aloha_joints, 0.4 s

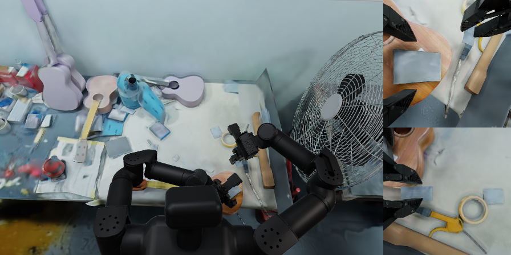R joints -86 -58 90 -101 -142 68 -57, 406 -234 121, 8 4 -100, 42 -91 0, 33. L joints -65 9 -95 -114 117 34 74, 252 -182 84, 31 -39 -87, -79 -62 -1, 100. Camera -44 1 1249, 49 0 -87, 3 -100 1
[-1.139, 0.150, -1.654, -1.990, 2.039, 0.598, 1.296, 0.93, -1.494, -1.014, 1.564, -1.755, -2.485, 1.184, -0.997, 0.31]

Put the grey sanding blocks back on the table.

[-1.140, 0.150, -1.651, -1.986, 2.047, 0.601, 1.292, 0.56, -1.494, -1.014, 1.564, -1.755, -2.485, 1.184, -0.997, 0.20]
